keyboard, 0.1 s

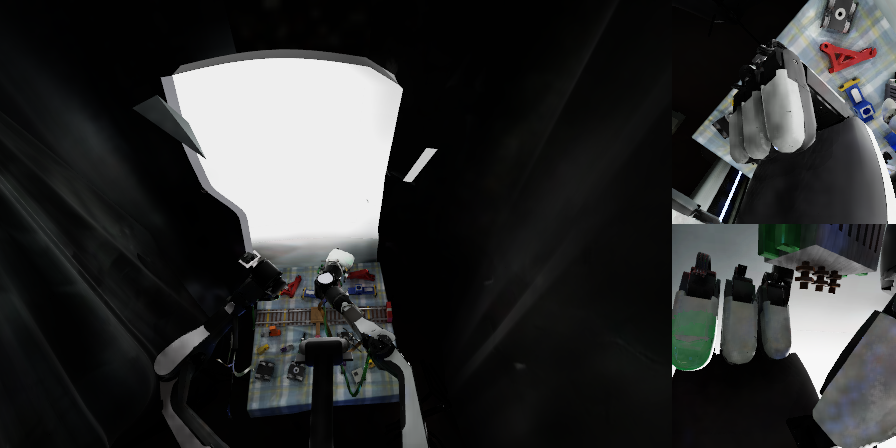R -60 1127 701, -65 64 42, -54 0 -84, 71, tips 51 125 67, 59 30 75, 27 85 -6, 44 78 -15, 57 75 -29. L -323 959 507, -69 57 -45, 33 80 51, 95, tips 31 -134 74, 36 -13 84, 19 -77 4, 34 -75 -9, 48 -74 -22. Camera 1183, -2 77 64, 100 3 0

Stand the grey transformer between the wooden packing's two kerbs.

R> x42 thumb 1 -6 0 index 1 7 -1
